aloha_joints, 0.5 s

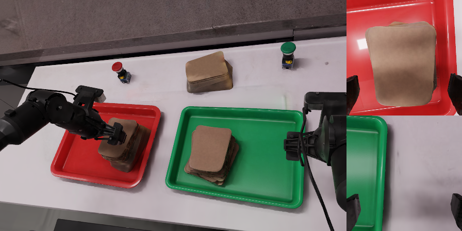R joints -3 71 -41 0 44 1, 257 -301 130, 35 -1 -93, -4 -100 0, 99. L joints -14 88 -57 -1 51 0, 297 219 117, 19 -2 -98, -22 -97 -2, 99. Camera 10 -212 716, 46 34 -82, 14 -94 -31
[-0.248, 1.545, -0.995, -0.012, 0.883, -0.008, 1.00, -0.051, 1.238, -0.722, -0.005, 0.772, 0.021, 1.00]

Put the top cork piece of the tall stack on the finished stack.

[-0.239, 1.584, -0.991, -0.031, 0.865, -0.002, 1.00, -0.051, 1.238, -0.722, -0.005, 0.772, 0.021, 1.00]
